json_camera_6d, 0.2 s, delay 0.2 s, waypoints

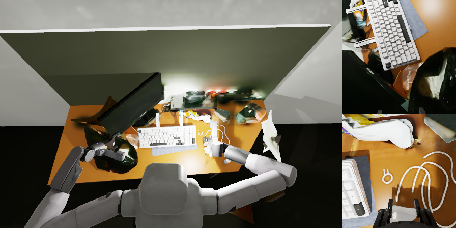R 266 169 1226, 3 -8 100, 100 6 -2, 39. L -332 164 1067, 29 -10 95, -24 96 17, 70. Camera 1258, 1 -46 -89
{"right": {"position": [0.266, 0.169, 1.226], "rotation": [0.060, -0.995, -0.083, 0.998, 0.062, -0.021], "gripper": 0.039}, "left": {"position": [-0.332, 0.164, 1.067], "rotation": [0.926, 0.276, -0.259, -0.238, 0.956, 0.169], "gripper": 0.070}}

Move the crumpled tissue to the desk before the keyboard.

{"right": {"position": [0.264, 0.165, 1.220], "rotation": [0.067, -0.994, -0.090, 0.998, 0.068, -0.016], "gripper": 0.031}, "left": {"position": [-0.333, 0.163, 1.067], "rotation": [0.926, 0.276, -0.259, -0.238, 0.957, 0.169], "gripper": 0.070}}
